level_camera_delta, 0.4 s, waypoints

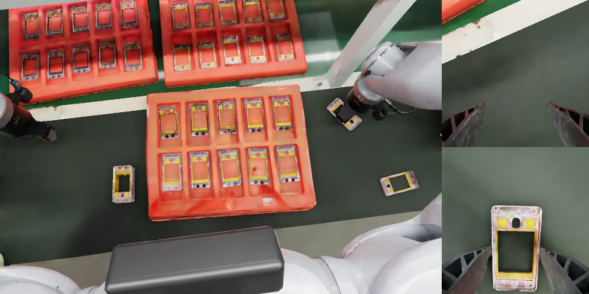R 354 814 317, 0 100 -1, -75 0 -66, 48. L -445 724 220, 0 100 0, 97 0 -26, 65. Camera 831, 0 97 26, 100 0 0

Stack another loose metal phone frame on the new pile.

R450428488501506500494 L500500500500500500501
